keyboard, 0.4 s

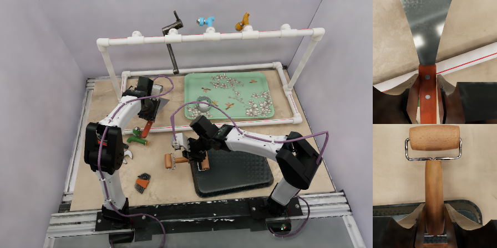R -6 888 366, -66 74 -8, -10 2 100, 23. L -181 884 565, 10 91 40, 96 2 -28, 22. Camera 971, -2 86 51, 100 2 0

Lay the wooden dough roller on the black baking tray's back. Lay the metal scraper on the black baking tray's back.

R> d43 s14 q1 x23 L> d27 r1 s30 e8 x22
